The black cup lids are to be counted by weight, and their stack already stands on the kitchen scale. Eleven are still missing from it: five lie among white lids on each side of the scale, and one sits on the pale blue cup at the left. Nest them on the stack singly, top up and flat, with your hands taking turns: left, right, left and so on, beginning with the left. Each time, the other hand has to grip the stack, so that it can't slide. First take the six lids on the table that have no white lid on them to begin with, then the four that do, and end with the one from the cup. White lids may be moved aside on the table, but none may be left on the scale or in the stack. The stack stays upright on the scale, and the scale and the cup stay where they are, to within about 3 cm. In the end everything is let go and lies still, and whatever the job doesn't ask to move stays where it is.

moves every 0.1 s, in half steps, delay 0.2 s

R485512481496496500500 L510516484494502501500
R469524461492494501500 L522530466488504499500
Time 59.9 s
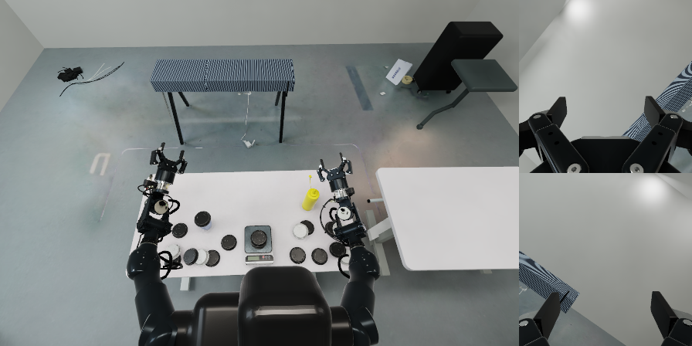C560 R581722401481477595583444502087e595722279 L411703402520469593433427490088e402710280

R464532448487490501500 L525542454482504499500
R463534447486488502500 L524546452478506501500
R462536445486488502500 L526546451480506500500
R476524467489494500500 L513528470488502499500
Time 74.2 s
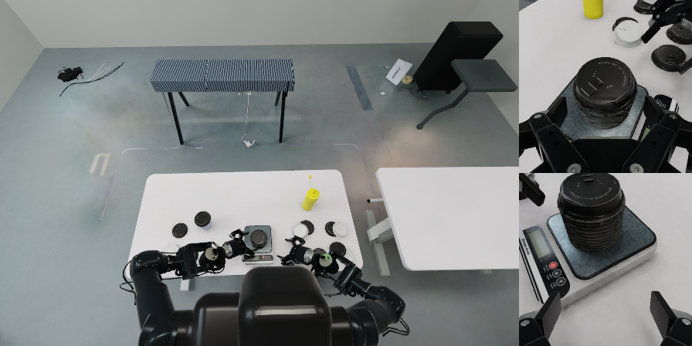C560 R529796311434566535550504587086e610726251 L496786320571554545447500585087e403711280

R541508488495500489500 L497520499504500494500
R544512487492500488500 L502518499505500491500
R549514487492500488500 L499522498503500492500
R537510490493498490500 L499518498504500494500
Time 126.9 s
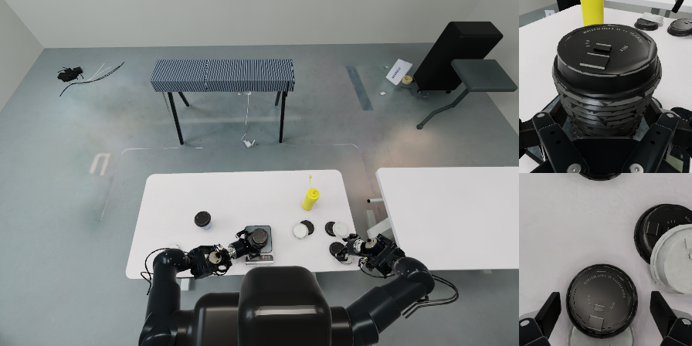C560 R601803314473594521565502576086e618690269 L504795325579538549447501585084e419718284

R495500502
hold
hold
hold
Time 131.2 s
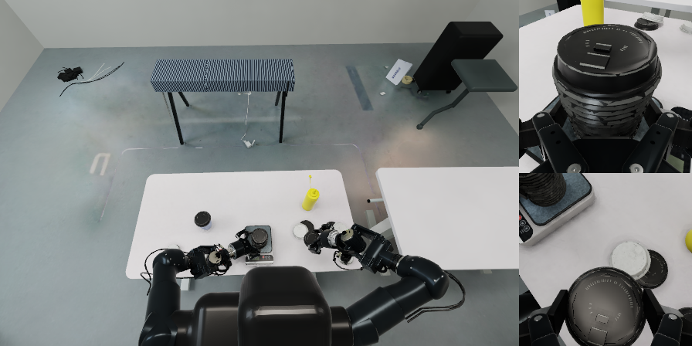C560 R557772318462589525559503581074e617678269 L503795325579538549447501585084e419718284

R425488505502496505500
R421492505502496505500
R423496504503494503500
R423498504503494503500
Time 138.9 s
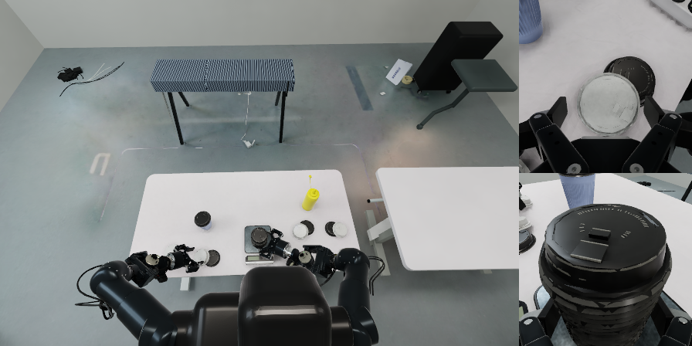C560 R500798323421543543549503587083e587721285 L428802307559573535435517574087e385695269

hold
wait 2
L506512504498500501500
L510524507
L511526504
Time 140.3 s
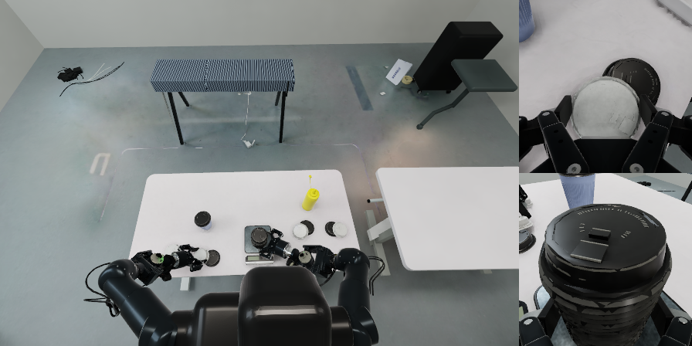C560 R500798323421543543549503587083e587721285 L431806308559573534435518574077e388699271

L497502499498500501495
L493486503500500504495
L490472511501500508505
L477470537503500516500
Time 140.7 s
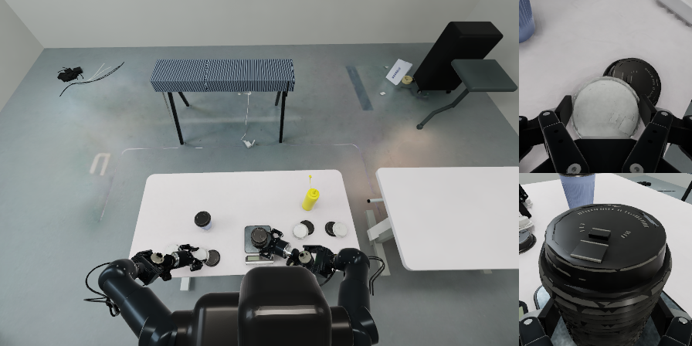C560 R500798323421543543549503587083e587721285 L431806308558574533435517574077e387698272

L465478553503500521500
L477484541504500514500
L481498535503500512500
L478512530501500513500
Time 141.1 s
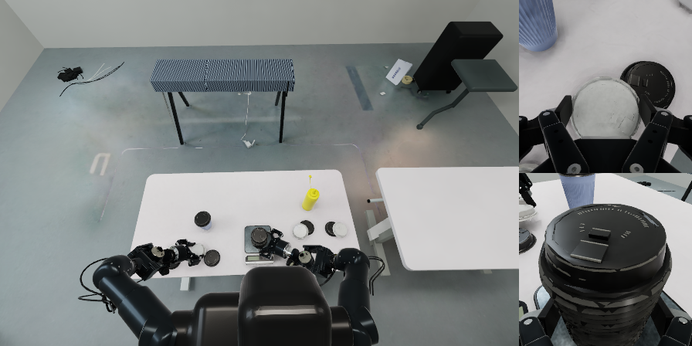C560 R500798323421543543549503587083e587721285 L426802316549580535433509574077e387693274

L481512535501500513500
L488508523500500509500
L494510516501500506500
L497516508
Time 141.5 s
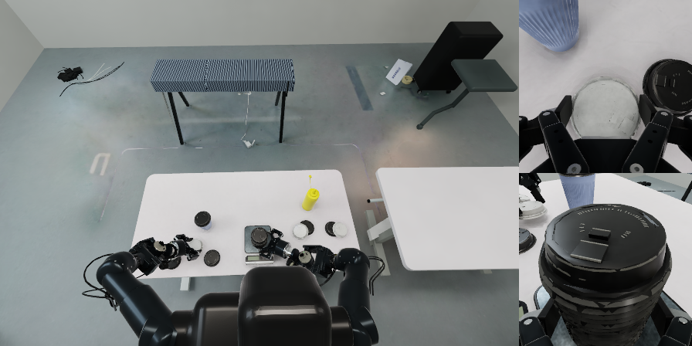C560 R500798323421543543549503587083e587721285 L423804320543583535433504574077e389693276

L498516505502500504500
L499516503
L499514503500502504500
L497516503
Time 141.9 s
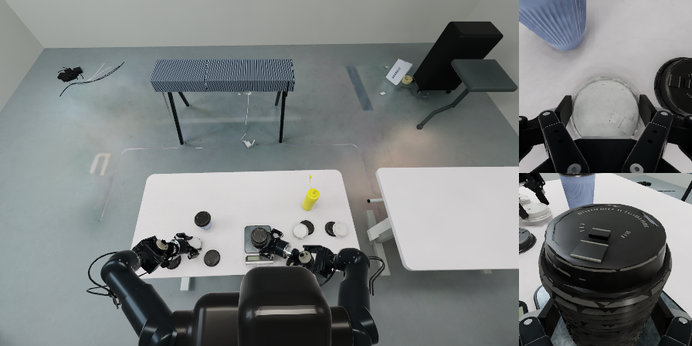C560 R500798323421543543549503587083e587721285 L422807322540584536433500574077e391695277

L498514505500500504500
L499508503501500502514
L502502499500500500511
L500500500500500500509
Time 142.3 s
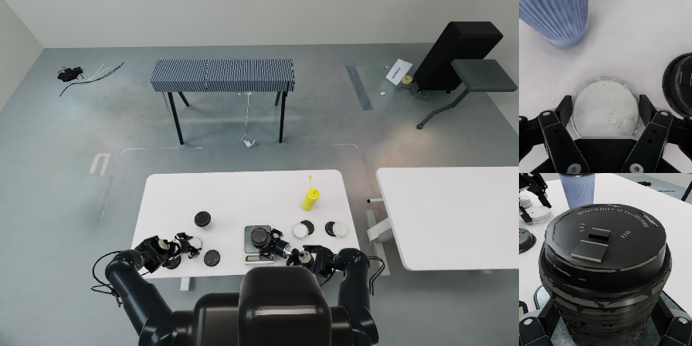C560 R500798323421543543549503587083e587721285 L421809323538585536433499574078e392697278

hold
hold
hold
hold
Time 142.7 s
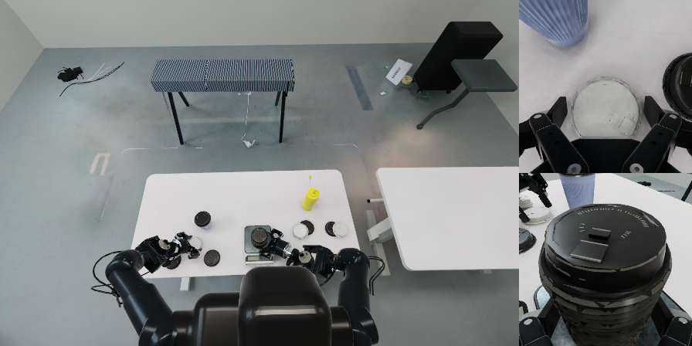C560 R500798323421543543549503587083e587721285 L421810323538585536433499574087e392696278

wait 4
L502480499
L502458499500502500500
L507456492500506500500
L519464483502508499500
L537476466500508500500
L546480455500510500500
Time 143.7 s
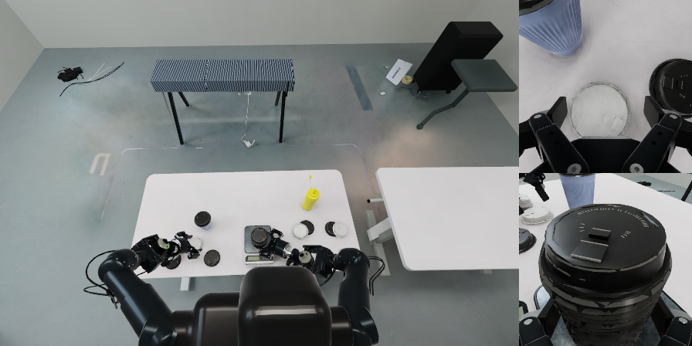C560 R500798323421543543549503587083e587721285 L425802320540585534436499577087e390691277

L545484458500510500500
L541492464500508500500
L540498467500508500500
L536500468500508500500
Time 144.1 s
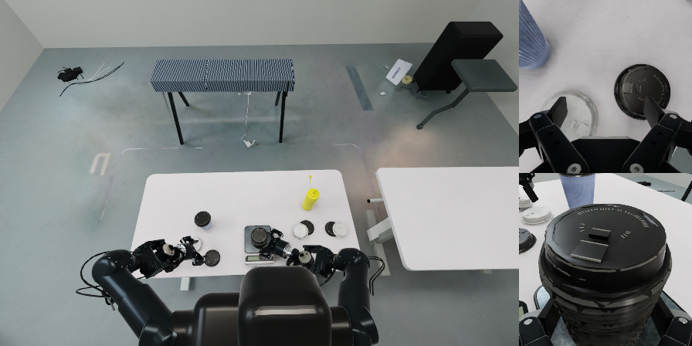C560 R500798323421543543549503587083e587721285 L433800313542585532441499580087e389688277

L532500474500506500500
L519500485
L513508490
L510516493500502500500
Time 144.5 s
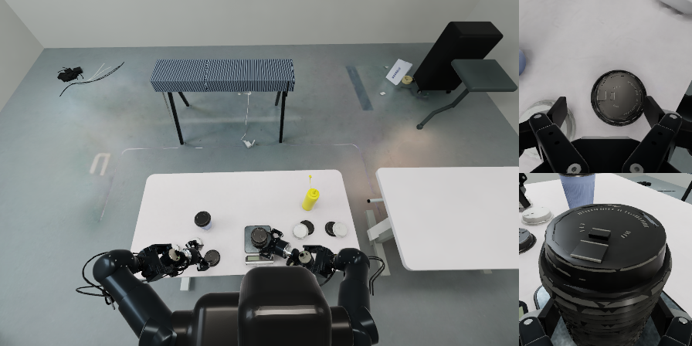C560 R500798323421543543549503587083e587721285 L440800307543585530444499583087e389688277

L512518492
L509514496500502500500
L509512496
L508512499500502500500
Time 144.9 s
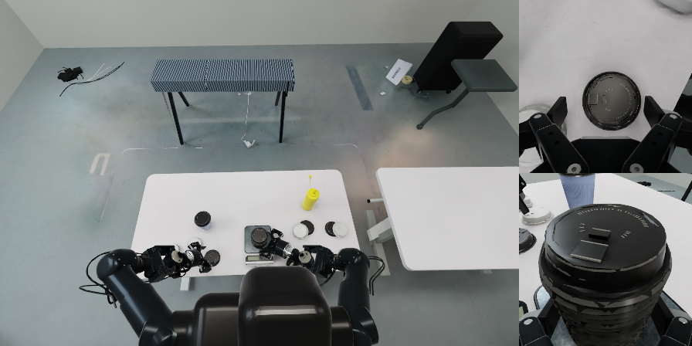C560 R500798323421543543549503587083e587721285 L442802306543585529445499584087e390690278

L510512498
L506508499
L504504498
hold
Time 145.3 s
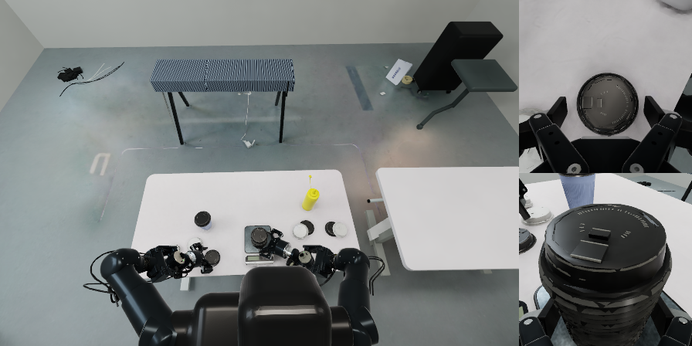C560 R500798323421543543549503587083e587721285 L443804305543585528446499584087e391692279

hold
hold
L503514503
L506526504
L505528502
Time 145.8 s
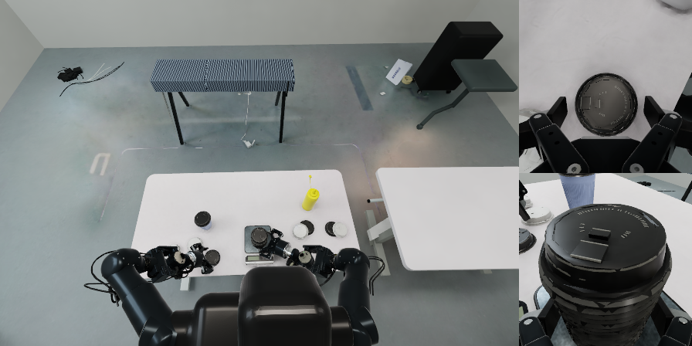C560 R500798323421543543549503587083e587721285 L444805306543585529446499584087e392694279

L507524501
L503514501500502500495
L502506499500502500495
L500502500500500500490
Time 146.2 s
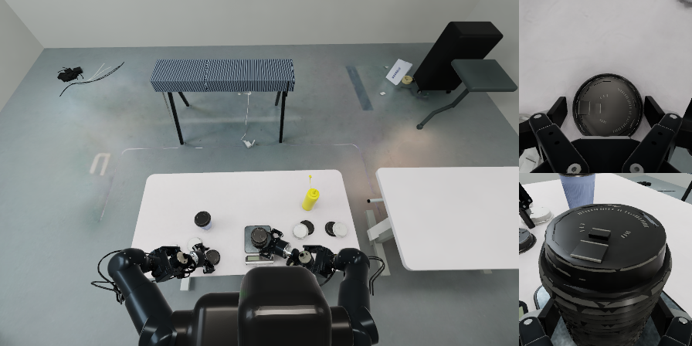C560 R500798323421543543549503587083e587721285 L444809306544585529446499584086e394697280

L499500498500500500490
L497500499500500500490
L498500501500500500490
L497500499500500500495
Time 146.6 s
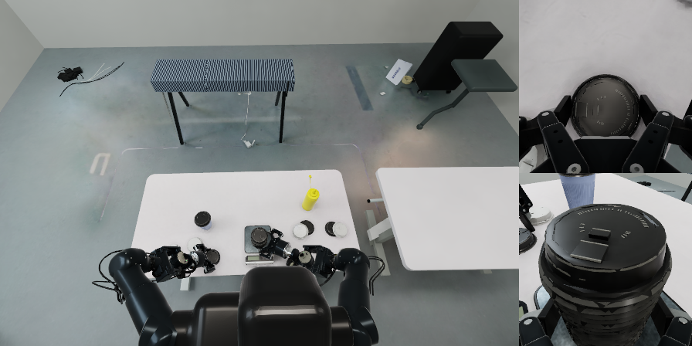C560 R500798323421543543549503587083e587721285 L445810306544585529447499585078e394697280

L498500501500500500495
L498484501500500500495
L498468501500500500505
L499446503
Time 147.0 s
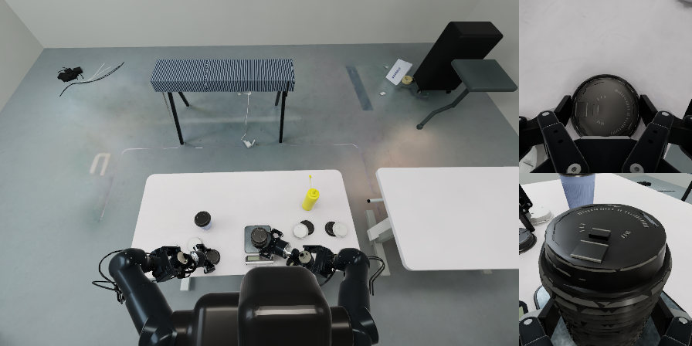C560 R500798323421543543549503587083e587721285 L445809306544585528447499585078e393695280

L497432503
L498454505
L499484507
hold
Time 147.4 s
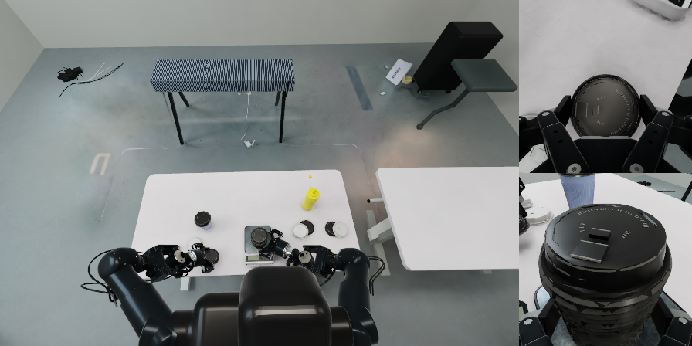C560 R500798323421543543549503587083e587721285 L445800306544585528447499585078e391690279

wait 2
L518486505
L536472512
L564454521
L577444525
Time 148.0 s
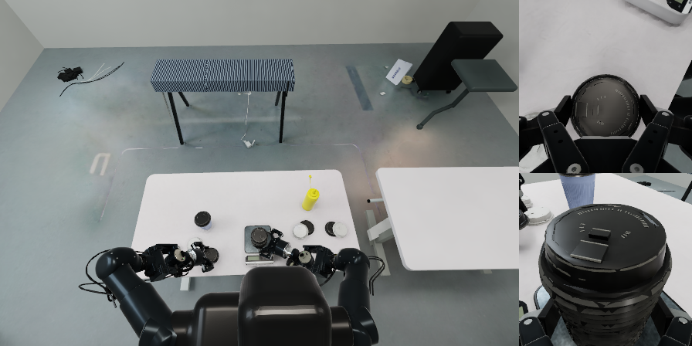C560 R500798323421543543549503587083e587721285 L447796307543586528446499584078e391687280

L587438527
L589436528
L589436528
L591436527
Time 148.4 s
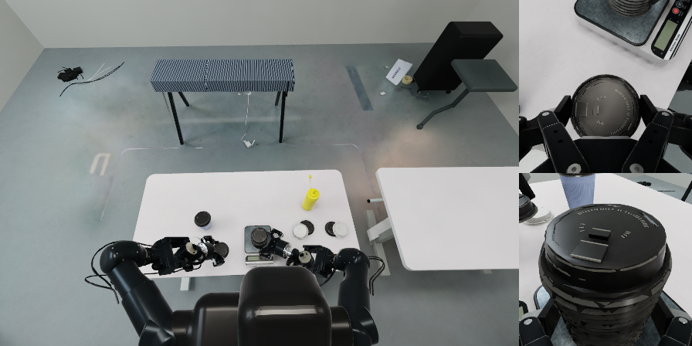C560 R500798323421543543549503587083e587721285 L462785312543586528446499584078e396683285

L589436528
L591436527e546486530
L581450525e550490528
L573464522
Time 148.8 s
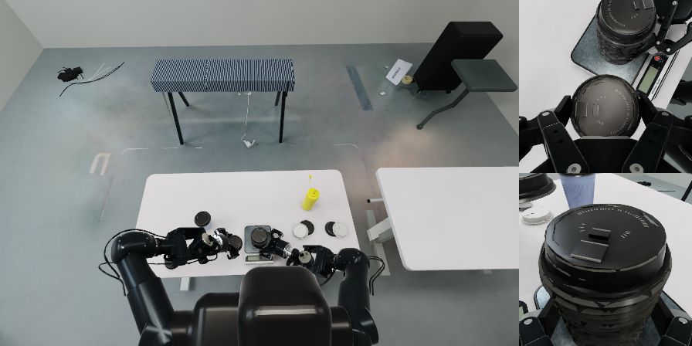C560 R500798323421543543549503587083e587721285 L479773317543586528446499584078e404680291

L564472520
L569484522
L572498523
L566502516e569496522
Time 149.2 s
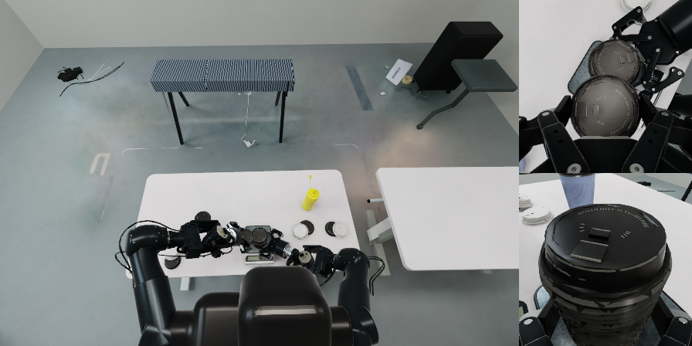C560 R500798323421543543549503587083e587721285 L492768322544585529446499584078e414679295

L554510513e562496516
L543516513
L535518509
L520522500
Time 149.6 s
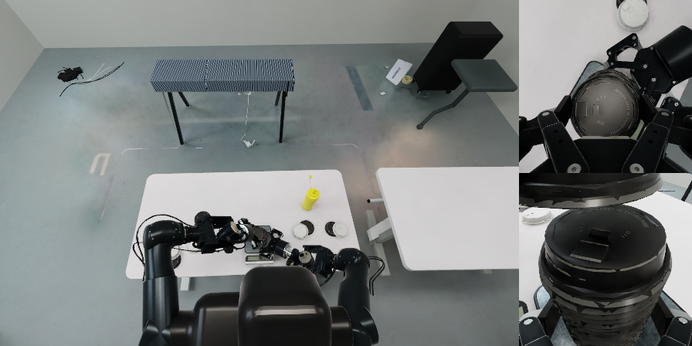C560 R500798323421543543549503587083e587721285 L503769326544585529447499585078e425680299

L508522499
L503522497
L504518498
L503516497
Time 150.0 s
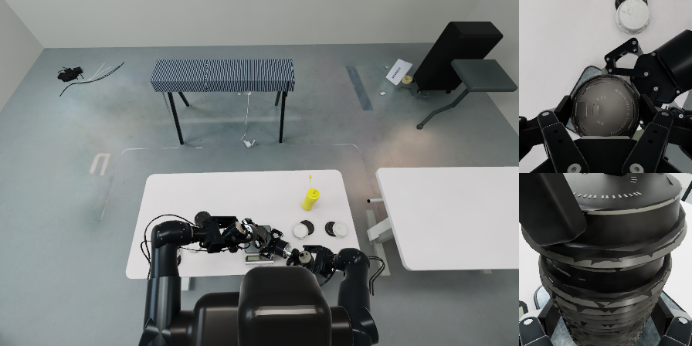C560 R500798323421543543549503587083e587721285 L505773326544585529447499585078e428682299

L501516497
L501516497
L502512499e509502500
L504506498500500500514
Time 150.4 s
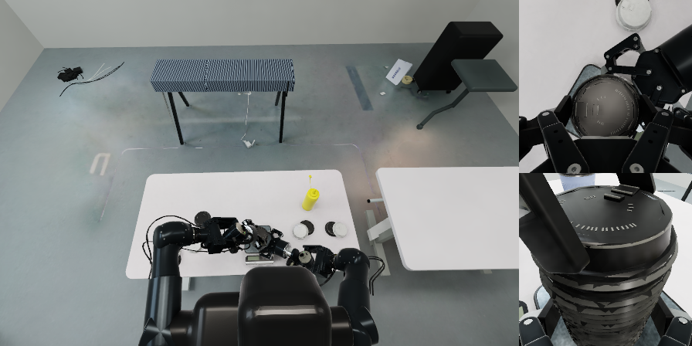C560 R500798323421543543549503587083e587721285 L505776326544585529447499585078e429684299

L504500498500500500511
L502500499500500500508
hold
hold
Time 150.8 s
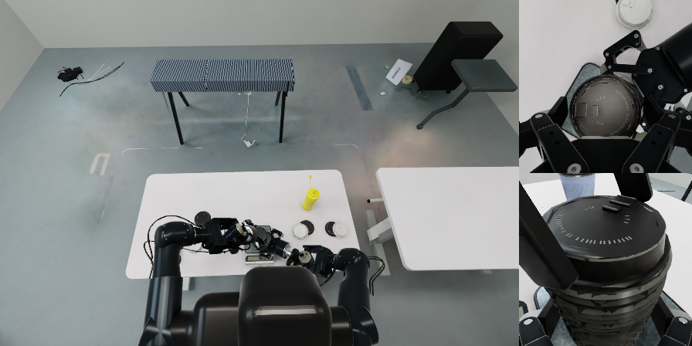C560 R500798323421543543549503587083e587721285 L505777326544585528447499585087e429684299

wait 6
R500500500500500500514 L482496490505500491500
L465492481510500482500
R519496489499500498500 L453506473509498481500
R540492477500500496500 L457516478510498478500
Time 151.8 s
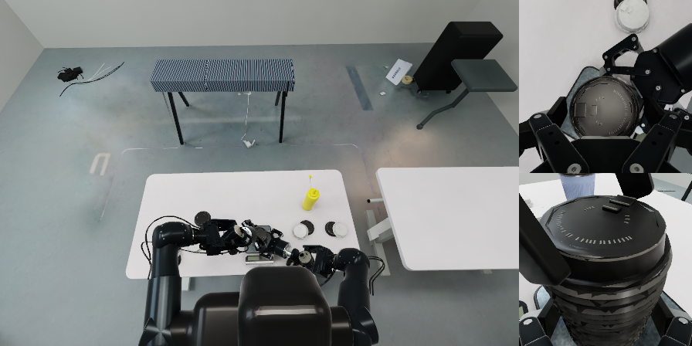C560 R500798323421543543549503587085e588721285 L504776325548582531447499585087e427685299

R561492479498502486500 L468534484512498477500
R567490483496502477500 L477546488512498477500
R569490502497502475500 L487550491510498478500
R572494518496502476500 L488550492508498479500
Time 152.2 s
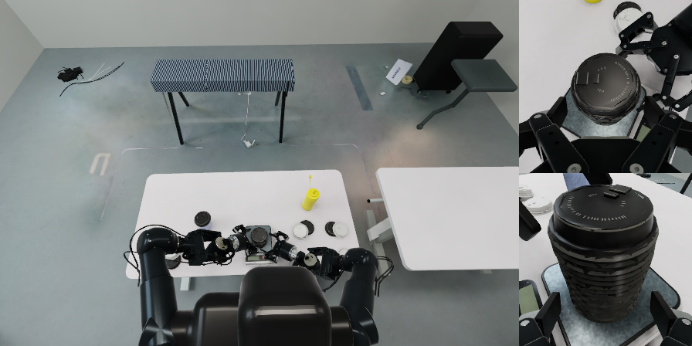C560 R508796319424549543550501587086e593716284 L498779322561569539448499585087e415690295

R564494521497502479500 L491544495507498481500
R563496522499502478500 L496544495508498483500
R566500525496502477500 L503540497510500482500
R565498528496502477500 L504542494508500483500
